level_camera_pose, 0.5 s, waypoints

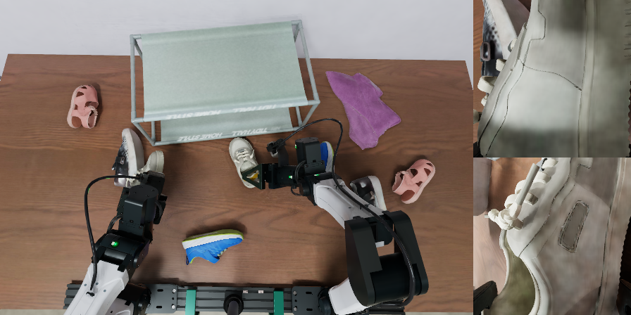R 60 800 185, -81 56 16, 58 78 23, 81. L -240 753 126, -23 74 63, 90 40 -15, 60. Camera 848, 1 96 28, 100 -1 0
R515700296419556516558578523081 L440688281477574563590540485060

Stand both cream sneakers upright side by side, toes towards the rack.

R542686283472577557596527510089 L460699291420554527560576525053
